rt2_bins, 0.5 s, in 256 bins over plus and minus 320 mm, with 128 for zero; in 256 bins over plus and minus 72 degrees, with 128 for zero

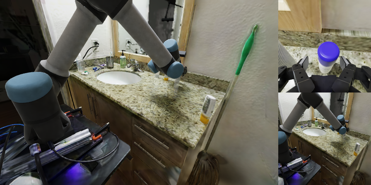R 786 -156 73, 70 6 -71, 9 -100 0, 68. Camera -20 -508 328, 66 60 -45, 68 -73 2

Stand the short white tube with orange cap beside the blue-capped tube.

0 113 127 144 128 128 128 51
